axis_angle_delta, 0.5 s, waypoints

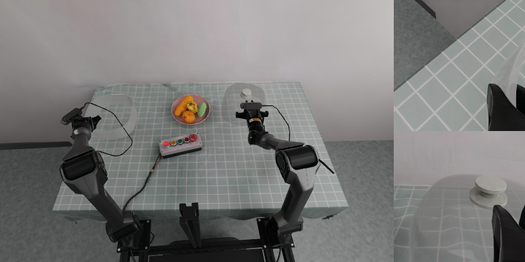R 510 -226 143, 99 -2 -15, -2 -100 1, 17. L 426 524 105, 47 42 -78, 71 -70 5, 10. Camera -107 10 884, 54 1 -84, -2 -100 -2

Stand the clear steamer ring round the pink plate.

right rotation: -0.58 0.00 0.81 0.1; gripper: 1.8
left position: 3.1 -6.7 8.8; rotation: 0.09 -0.20 -0.98 10.3; gripper: 0.0
